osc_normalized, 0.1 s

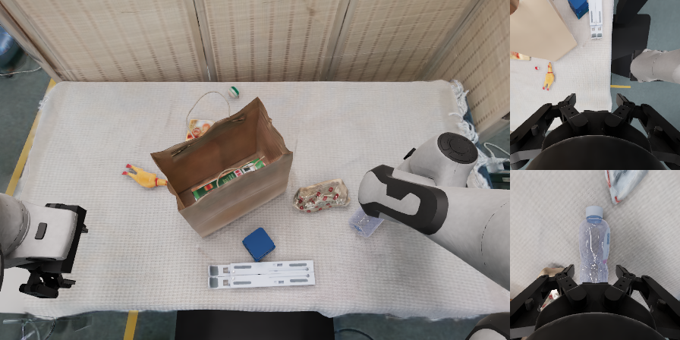R 477 -349 61, 0 1 -100, -68 -74 -1, 85. L 280 320 291, -4 -1 -100, -100 -2 4, 85. Camera 216 -14 871, 39 2 -92, 4 -100 -1

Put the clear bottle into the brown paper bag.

[0.001, -0.001, -0.042, -0.008, -0.001, -0.011, -1.00, 0.000, 0.000, 0.000, 0.000, 0.000, 0.000, -1.00]
